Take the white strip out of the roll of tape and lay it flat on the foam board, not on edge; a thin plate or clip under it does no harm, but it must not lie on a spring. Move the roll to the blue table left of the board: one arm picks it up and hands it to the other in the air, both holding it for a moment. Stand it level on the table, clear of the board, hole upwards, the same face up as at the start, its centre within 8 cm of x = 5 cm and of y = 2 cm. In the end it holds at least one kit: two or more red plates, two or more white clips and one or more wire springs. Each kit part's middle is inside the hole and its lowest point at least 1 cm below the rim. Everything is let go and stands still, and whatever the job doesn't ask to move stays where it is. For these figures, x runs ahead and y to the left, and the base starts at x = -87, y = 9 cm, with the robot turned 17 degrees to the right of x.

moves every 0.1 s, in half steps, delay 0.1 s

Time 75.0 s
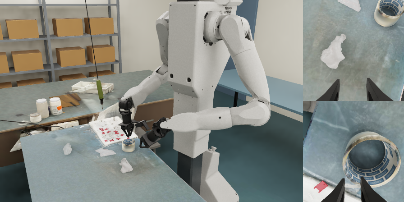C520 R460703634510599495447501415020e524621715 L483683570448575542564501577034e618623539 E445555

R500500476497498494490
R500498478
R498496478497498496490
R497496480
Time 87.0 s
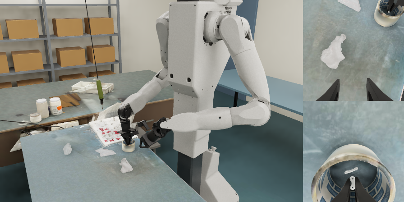C520 R459716628512599488423501436006e526625706 L483683570448575542564501577034e618623539 E445555

R501500496500498500506
R501500496
R501500496
R501500496
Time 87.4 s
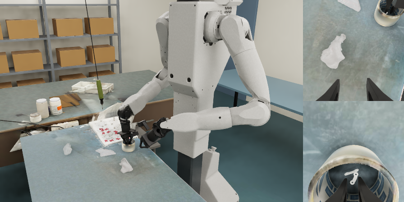C520 R459716628512599488423501436014e526625706 L483683570448575542564501577034e618623539 E445555

R504476497
R504450497
R499428508500504502516
R494422523502510502516e503478542
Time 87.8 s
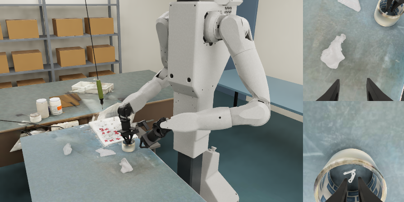C520 R460710625512598487424500435017e526625707 L483683570448575542564501577034e618623539 E445555

R497456553508522501510e513478540
R493486568511532502500
R495504576512536502500
R506508572512536500500
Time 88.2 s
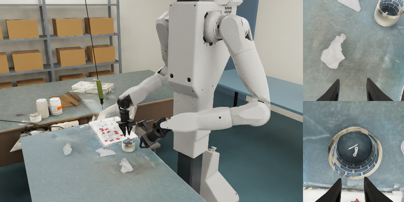C520 R456701637507599491413502452029e530621713 L483683570448575542564501577034e618623539 E445555

R506508570510536500500
R501506567511536502500
R496504570511536502500
R499504565510536500500e526488510
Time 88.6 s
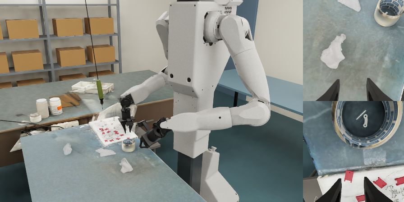C520 R457703649506600496404504471029e537620714 L483683570448575542564501577034e618623539 E445555

R503504540506522501500e516490510
R503516528504512501500
R498526527504512501500
R499522518502510500500
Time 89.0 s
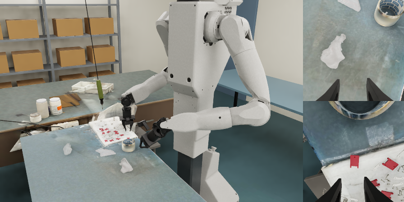C520 R457705657504600500401504486029e541619715 L483683570448575542564501577034e618623539 E445555

R500524510502506500500
R498522500
R498520498
R498516498
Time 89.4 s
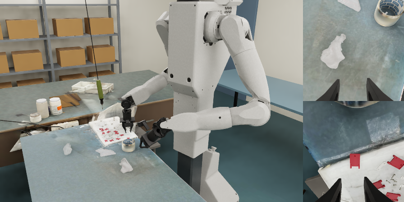C520 R456709659504600501401504489029e541619713 L483683570448575542564501577034e618623539 E445555

R500514500
R500514500
R500514500
R502516500
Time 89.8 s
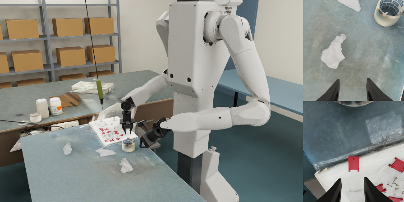C520 R456712660503600501401504489029e541620712 L483683570448575542564501577034e618623539 E445555

R502514498
R500508498
hold
hold
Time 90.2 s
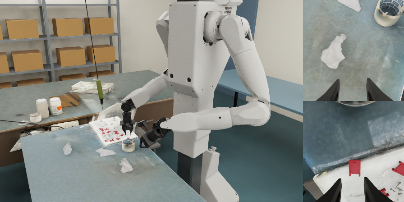C520 R456714659504600501401504489029e541621711 L483683570448575542564501577034e618623539 E445555

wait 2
R499514496500496500500
R497526494500494500500
R499528494
R498522498
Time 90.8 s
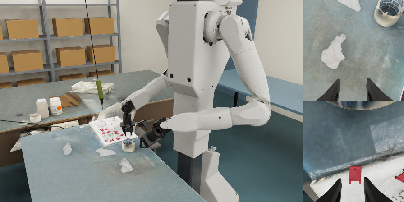C520 R457718658504600501401504487029e540621710 L483683570448575542564501577034e618623539 E445555

R498512500
R498504502
R498500500500498500470
R498500500500498500470
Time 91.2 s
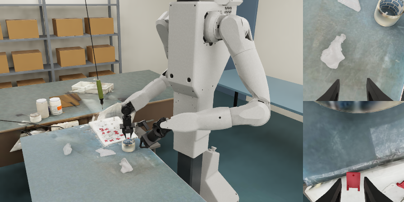C520 R456719658503600501401504487022e539622709 L483683570448575542564501577034e618623539 E445555

R500500502500500500484
R500500502500500500485
R500500502500500500485
R498486502
R500472500
R502450500
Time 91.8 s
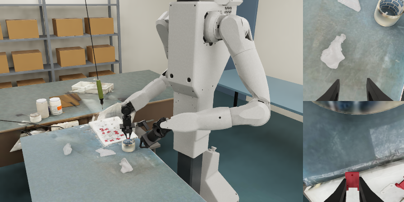C520 R456719658504600501401504486016e539622710 L483683570448575542564501577034e618623539 E445555

R500428500
R501432482498492500490e490482534
R501446457494484499490e478488526
R504468437490478500490
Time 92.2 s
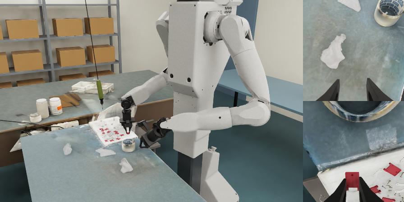C520 R457707655504600499402504482016e539620714 L483683570448575542564501577034e618623539 E445555

R502482425488474500490
R504492437490480500490
R502494441489482498490
R498492450492482499490
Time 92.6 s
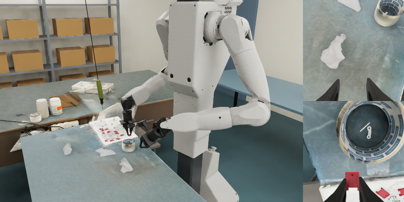C520 R460705642507600493406504467016e535620714 L483683570448575542564501577034e618623539 E445555

R498494452492482499490
R499494458494486499490
R499496468496490501490e477502498
R500496476496492501490e478500502
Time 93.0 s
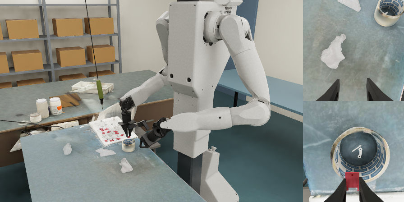C520 R459704633508599488410502457016e531622712 L483683570448574542564501577034e618623539 E445555

R499496480496492499490
R497498484498494500490
R497498484498494500490
R501498484498494500490
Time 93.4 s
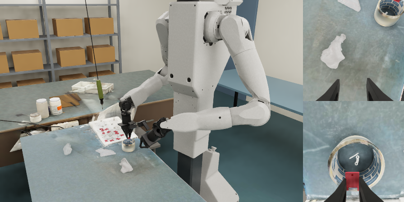C520 R459703629509599486412501453016e528622712 L483683570448574542564501577034e618623539 E445555

R502498486498494500490
R500496486
R499496492
R497498496
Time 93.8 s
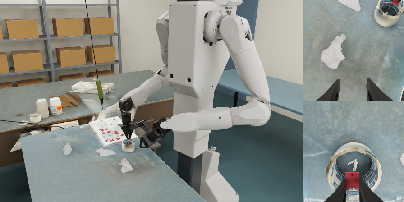C520 R460703627509598485413501450016e527623711 L483683570448574542564501577034e618623539 E445555

hold
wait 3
R500514500
R500530498
R502544498
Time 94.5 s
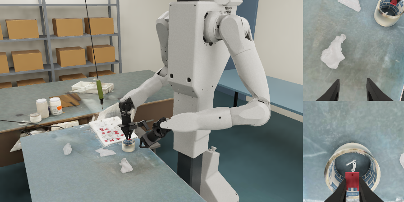C520 R459705627509599485413500450016e527623710 L483683570448574542564501577034e618623539 E445555

R502548500
R504546497
R504542497
R502522498500500498514
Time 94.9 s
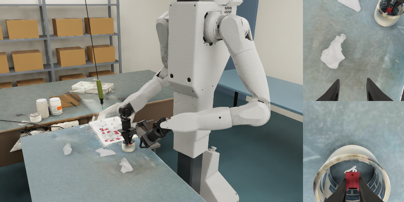C520 R459714627509599486413501450016e526624708 L483683570448574542564501577034e618623539 E445555

R501506496498500498508
R502500498498500500506
hold
hold
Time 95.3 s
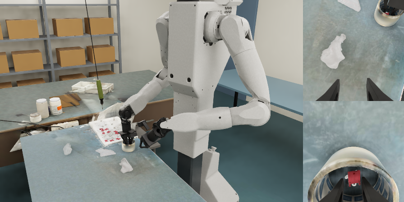C520 R460717627509599486413501450023e526625707 L483683570448574542564501577034e618623539 E445555

hold
R502472498
R500448498
R479426510502500502504e479484534
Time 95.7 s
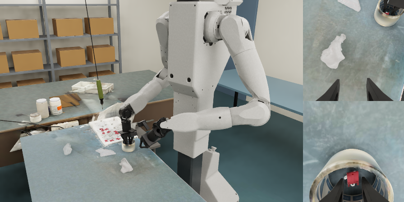C520 R460713625509598485414500449023e526625707 L483683570448574542564501577034e618623539 E445555

R464424526506504501500e466480538
R440454543509504503500
R426484543509506505500
R434504542511506502500
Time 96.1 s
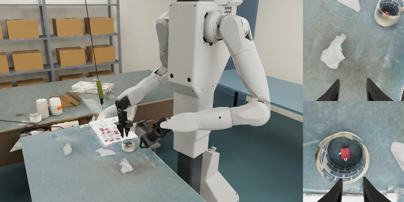C520 R450701632507599488413501451026e520622712 L483683570448574542564501577034e618623539 E445555

R435504537511506502500
R431502536509506503500
R430502540509506503500
R424500543509506505500e444490507
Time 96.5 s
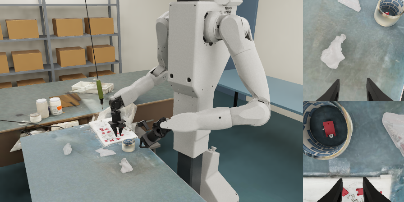C520 R440703637506600493411503454026e514622712 L483683570448574542564501577034e618623539 E445555

R430500540511504502500e444490507
R428500541511504502500
R453498524507504503500
R463508518
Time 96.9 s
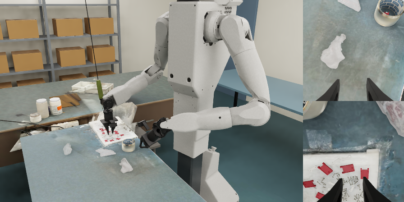C520 R427703645504600499410503457026e505621712 L483683570448574542564501577034e618623539 E445555

R467522522504502501500
R467524522506502501500
R482526513
R490524504
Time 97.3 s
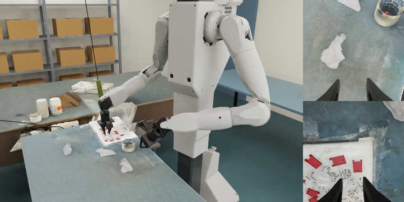C520 R422707648504600501409504459026e502621711 L483683570448574542564501577034e618623539 E445555

R496522499
R498514500
R500514502
R500516500
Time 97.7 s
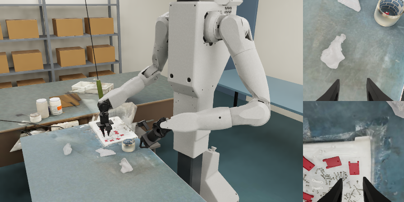C520 R420710648503600502409504459026e501622709 L483683570448574542564501577034e618623539 E445555

R500516500
R500516498
R500514500
R500508500
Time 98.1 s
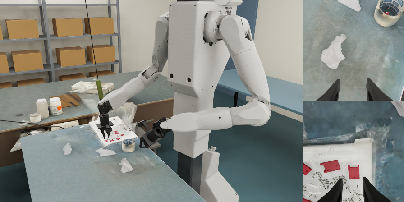C520 R420713648504600502409504459026e501622708 L483683570448574542564501577034e618623539 E445555

hold
hold
hold
R500514500500494500500
R498526502500486500500
